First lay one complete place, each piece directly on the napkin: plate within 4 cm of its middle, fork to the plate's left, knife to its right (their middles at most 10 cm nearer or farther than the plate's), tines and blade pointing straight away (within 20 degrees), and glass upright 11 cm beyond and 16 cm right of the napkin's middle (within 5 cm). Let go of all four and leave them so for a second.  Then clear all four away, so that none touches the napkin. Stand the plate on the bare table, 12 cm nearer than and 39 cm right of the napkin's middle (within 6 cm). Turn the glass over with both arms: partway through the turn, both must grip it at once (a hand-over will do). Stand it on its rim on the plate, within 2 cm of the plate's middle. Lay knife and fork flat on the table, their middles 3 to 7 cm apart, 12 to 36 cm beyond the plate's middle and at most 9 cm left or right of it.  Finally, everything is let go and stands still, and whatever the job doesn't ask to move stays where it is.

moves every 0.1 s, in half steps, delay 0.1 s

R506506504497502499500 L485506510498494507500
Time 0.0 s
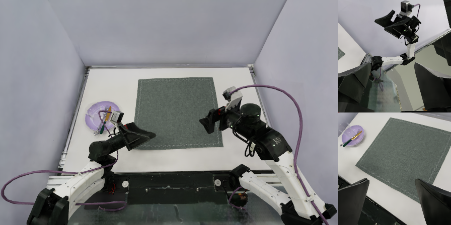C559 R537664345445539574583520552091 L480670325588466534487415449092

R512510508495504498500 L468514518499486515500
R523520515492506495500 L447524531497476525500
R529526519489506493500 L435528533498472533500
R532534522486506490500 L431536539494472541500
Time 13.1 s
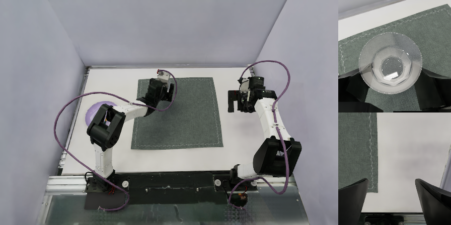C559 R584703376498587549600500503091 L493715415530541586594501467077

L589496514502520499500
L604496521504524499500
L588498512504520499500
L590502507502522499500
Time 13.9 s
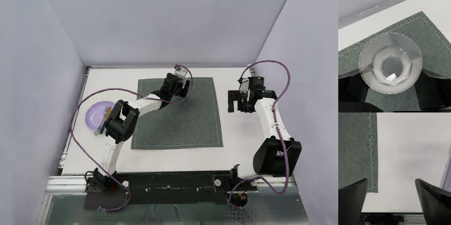C559 R584703376498587549600500503091 L516715423543540581588500453077

L591504504501524502500
L605502512503526501500
L589504505503522501500
L587520499501522502500
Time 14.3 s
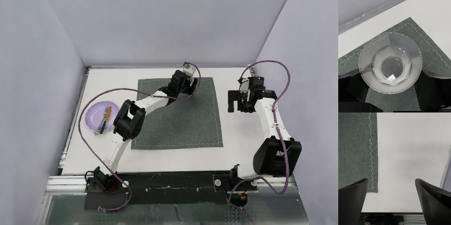C559 R584703376498587549600500503091 L528715427550540577584500446076

L583530499499522503500
L582528503500520500500
L570540497500518500500
L551544489500514500500
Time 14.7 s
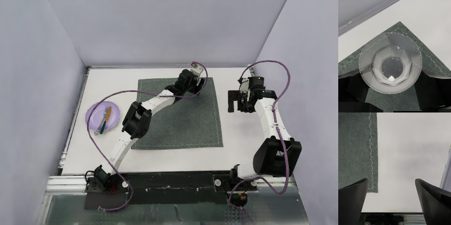C559 R584703376498587549600500503091 L537720429555541573580500440076

L542540486500512500500
L536526488504510499500
L533512492506508498500
L531504492507508495500
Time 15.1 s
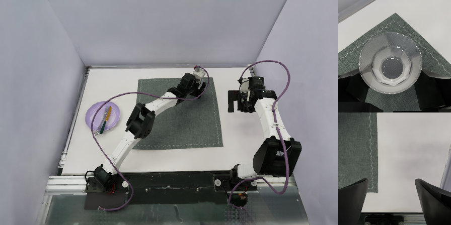C559 R584703376498587549600500503091 L539728428555544571579500439076

L531500492509508495500
L532502494509506495500
L532502494509506495500
L532504494510506492500
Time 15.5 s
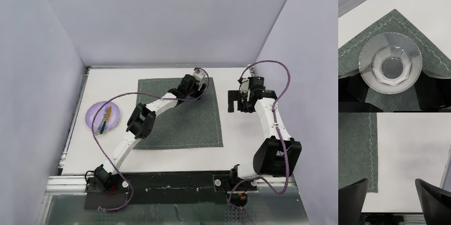C559 R584703376498587549600500503091 L539730428555545570579500438076

L532498494511506494500
L529498493509506495500
L529498491507506495500
L527498492507506495500
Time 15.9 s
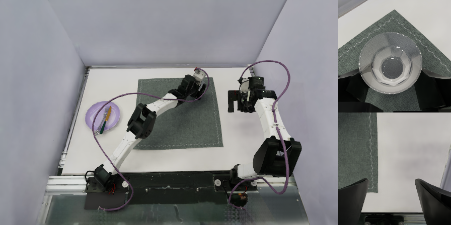C559 R584703376498587549600500503091 L540730428555544571579500438076

L529498491507506495500
L527498492507506495500
L525498493507506495500
L519498493503504497500
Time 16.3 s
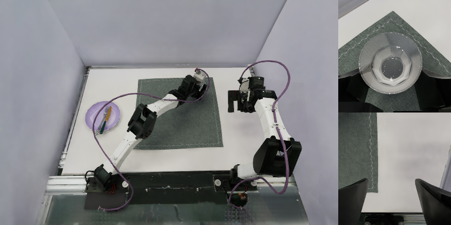C559 R584703376498587549600500503091 L542731428557542571578501437076

L509498496
hold
L497498503
L497498503
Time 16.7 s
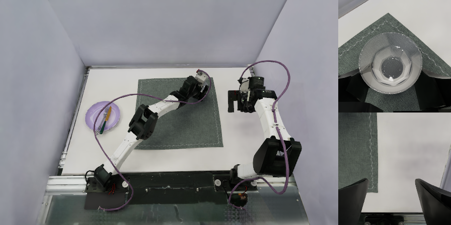C559 R584703376498587549600500503091 L544731427559541570577500436076

L497498503
L497498503
L495498504
L497498503
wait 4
L497498499500500500516
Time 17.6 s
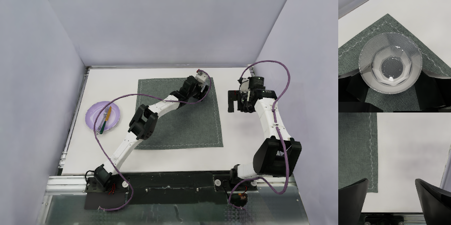C559 R584703376498587549600500503091 L544730427559540570577500436076

L497500499500500500516
L497500499500500500514
hold
hold
